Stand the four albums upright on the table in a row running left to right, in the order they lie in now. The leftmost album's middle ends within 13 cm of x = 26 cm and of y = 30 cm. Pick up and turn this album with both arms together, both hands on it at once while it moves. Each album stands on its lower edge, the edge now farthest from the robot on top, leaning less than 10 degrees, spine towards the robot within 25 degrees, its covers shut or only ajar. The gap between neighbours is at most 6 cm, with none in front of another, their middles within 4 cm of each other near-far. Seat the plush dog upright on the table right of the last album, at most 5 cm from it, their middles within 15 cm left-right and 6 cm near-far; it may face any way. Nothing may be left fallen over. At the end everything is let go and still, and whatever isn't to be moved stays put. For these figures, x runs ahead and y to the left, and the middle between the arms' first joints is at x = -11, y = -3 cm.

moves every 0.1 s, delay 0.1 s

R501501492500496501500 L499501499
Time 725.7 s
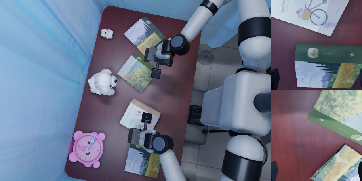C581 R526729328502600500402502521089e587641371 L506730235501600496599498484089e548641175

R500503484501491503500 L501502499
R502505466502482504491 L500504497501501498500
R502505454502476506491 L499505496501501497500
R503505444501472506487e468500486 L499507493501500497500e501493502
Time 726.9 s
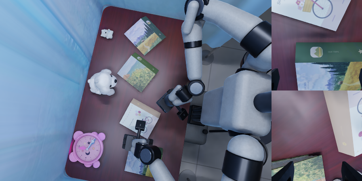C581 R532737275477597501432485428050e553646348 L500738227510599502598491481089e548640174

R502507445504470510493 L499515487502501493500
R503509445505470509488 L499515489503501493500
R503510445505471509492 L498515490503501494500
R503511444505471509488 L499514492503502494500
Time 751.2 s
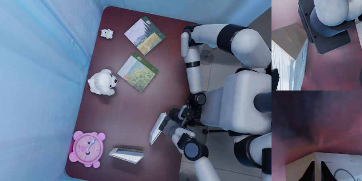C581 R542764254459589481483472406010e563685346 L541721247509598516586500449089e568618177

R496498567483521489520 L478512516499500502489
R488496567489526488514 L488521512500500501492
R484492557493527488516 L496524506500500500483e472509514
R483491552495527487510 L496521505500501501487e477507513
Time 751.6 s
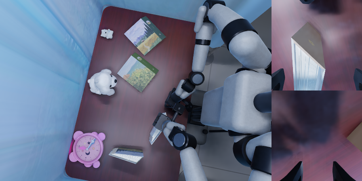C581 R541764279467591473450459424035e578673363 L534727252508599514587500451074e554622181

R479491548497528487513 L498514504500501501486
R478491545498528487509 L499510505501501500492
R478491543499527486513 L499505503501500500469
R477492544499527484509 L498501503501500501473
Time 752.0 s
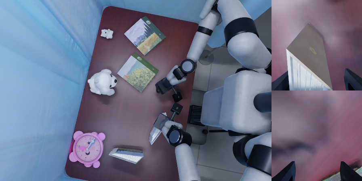C581 R532761299476595482417470453051e584665369 L534734252509599513587499450049e548625184

R473492543499527485513 L498498503501500501460
R472492542499526485509 L498498504501501501465
R471494544498526484513e489495500 L498498503501501501466
R466494543498527485509 L498498503501500501466
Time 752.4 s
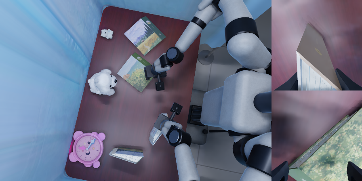C581 R521758317493599487401491489066e583662370 L534734252508599513587499450035e548625185

R460491540498526486513 L499493503e502492504
R457489536497525486509 L498489502e505489503
R462491533497524486511 L497484501
R464491529497522488508 L497481501
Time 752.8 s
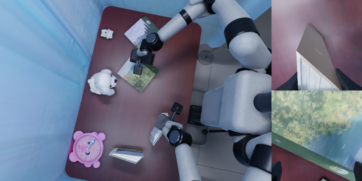C581 R507756337510598485405514528081e576664368 L534732252508599514587500451035e549622185

R472492517497515492507 L499483501
R479493509498510495500 L498487501
R488495500498505498500 L497492501
R492496497 L498495502
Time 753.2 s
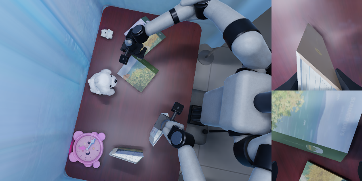C581 R498755345519596480415526546089e568666364 L534727252507599514587500451035e552620184

R495496498 L499497502
R496496498 L499497501
R496496498 L499497501
R496496498 L499497501
R496497499 L499498501
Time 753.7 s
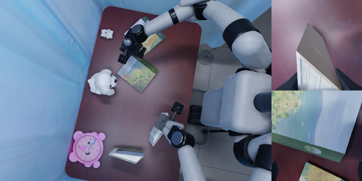C581 R498754345519596479416527547089e567666364 L533727252507599514587501450035e553619184

R497498499
R498499498
hold
hold
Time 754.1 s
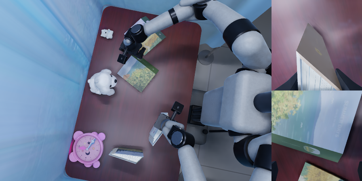C581 R497754345518596479415526547089e567666364 L533726253507599514587501450035e553619184

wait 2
L496500498500505500490
L491500495500510500490
L478502487499517501490
L473503482499523501490
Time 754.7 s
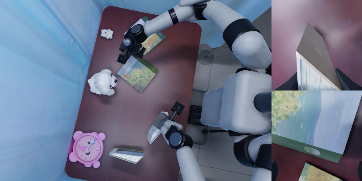C581 R497754345518596479415526546089e567666364 L531725253510598515580501440035e553618184

L469504480499527501490
L468503481499529501490
L466503483499529501490
L470505484499530500490
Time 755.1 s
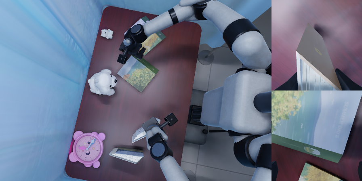C581 R497754345518596479415526546089e567666364 L518725246513599510551502414035e552618186

L471506483499530500490
L470505483499530500490
L473505485499526499490
L478506487500522499490
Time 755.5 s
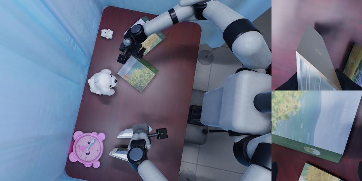C581 R497754345518596479415526546089e567666364 L505726238515599501510500400035e544621190

L486509480501514499490e490514499
L491511472501508499490e497513493
L497514473
L499515479
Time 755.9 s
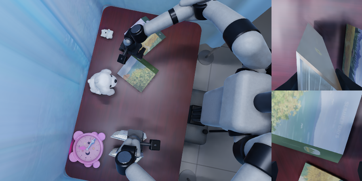C581 R497754345518596479415526546089e567666364 L499728230515599498489500401035e540625191

L500514493
L500515499
L500511501500499500520
L499505502500499500520
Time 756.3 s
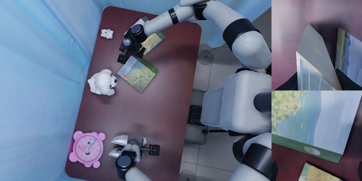C581 R497754345518596479415526546089e567666364 L500733226516599498490500401035e540628189

L499502501500500500517
L499502501
L499502500
L499502501
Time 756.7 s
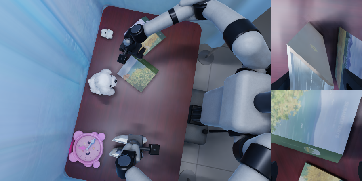C581 R497754345518596479415526546089e567666364 L499734226516599498490500401052e539628190

L500502500
L500502500
hold
hold
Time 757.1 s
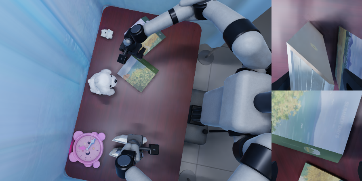C581 R497754345518596479415526546089e567666364 L499734226516599498490500401052e539628190

hold
L501491500
L501480500
L500466500
L500460499500500501500
L503470509501497502500
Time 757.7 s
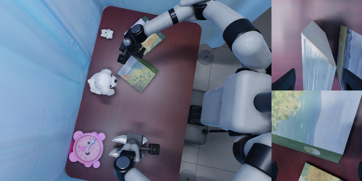C581 R497754345518596479415526546089e567666364 L499725228516599500490501400052e541624190

L507482518501494503500
L513492536503489504489
L515496550505485506489
L517503557508485506486
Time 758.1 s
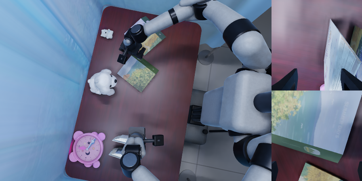C581 R497754345518596479415526546089e567666364 L502719240511599507503506400045e545619189

L518511557509485505493
L519522557510486502489
L522529559512489500493
L523536557512489500490e470536511
